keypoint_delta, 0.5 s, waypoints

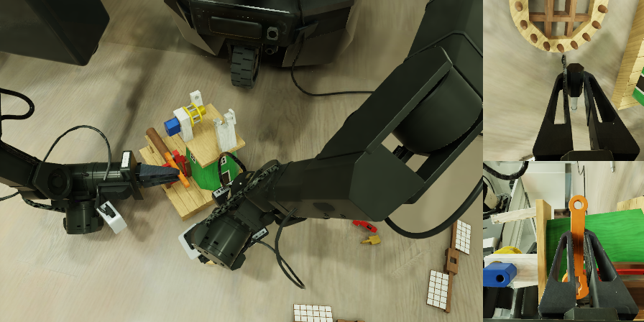R -127 539 349, 100 1 6, -1 100 0, 10. L -12 588 274, -13 97 22, -56 -26 79, 13. Camera 642, 0 82 58, 100 0 0

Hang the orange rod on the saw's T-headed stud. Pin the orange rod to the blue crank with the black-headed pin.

R504501502500510500500490500 L500500500507503490493497510
